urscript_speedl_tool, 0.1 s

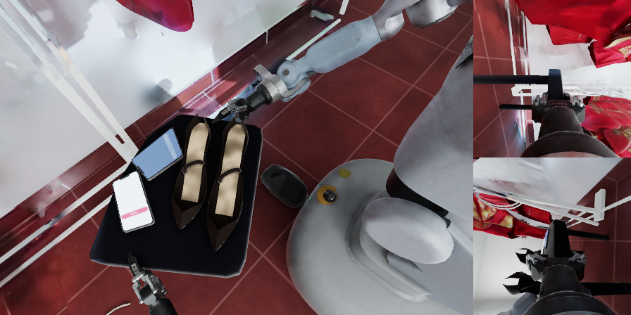R -88 628 447, -81 16 -56, 6 98 20, 93. L -275 642 81, -60 1 80, 0 -100 1, 50. Camera 1040, -4 88 48, 100 4 0

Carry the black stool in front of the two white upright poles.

speedl(in_tool([0.002, 0.016, 0.004, 0.00, 0.00, 0.00]), a=5) # right
rq_move(39) # right
speedl(in_tool([0.002, -0.014, 0.002, 0.00, 0.00, 0.00]), a=5) # left
rq_move(233) # left
